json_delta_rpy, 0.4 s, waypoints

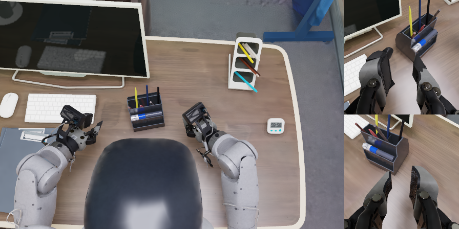R 441 -88 245, 69 59 -42, 65 -76 -1, 26. L 403 214 275, 79 -46 -41, -50 -86 0, 26. Camera 52 -50 1263, 36 1 -93, 3 -100 0

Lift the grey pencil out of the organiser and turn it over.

{"right": {"position": {"x": -5.5, "y": 66.3, "z": 11.6}, "rotation": {"roll": 1.4, "pitch": -2.5, "yaw": 6.5}, "grip": 0.21}, "left": {"position": {"x": 10.2, "y": -61.9, "z": -19.3}, "rotation": {"roll": -1.5, "pitch": -1.7, "yaw": -2.9}}}
